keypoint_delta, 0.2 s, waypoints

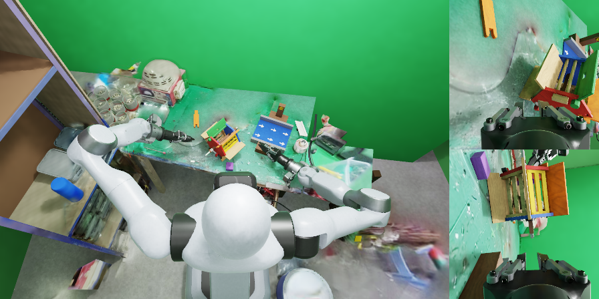R 199 1154 659, -74 4 67, 4 -99 11, 20. L -165 1130 670, 73 65 20, 67 -73 -8, 24. Camera 1247, 1 88 48, 100 -1 0

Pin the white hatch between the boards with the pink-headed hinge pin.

R505495494524501524526510526 L500498483479520523481509514
